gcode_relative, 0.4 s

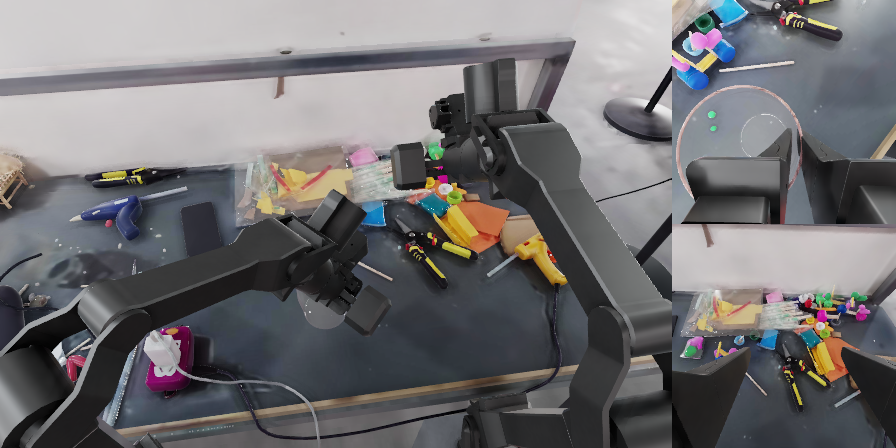R 356 -225 270, 75 1 -66, 3 -100 2, 86. L 248 -58 107, 31 -36 -88, -75 -66 0, 3. Camera -132 3 699, 66 -9 -74, -13 -99 0

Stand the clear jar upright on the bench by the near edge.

T2 G91 G1 X-0.6 Y0.7 Z-7.7 A0.0 B0.0 C0.0 S0.0
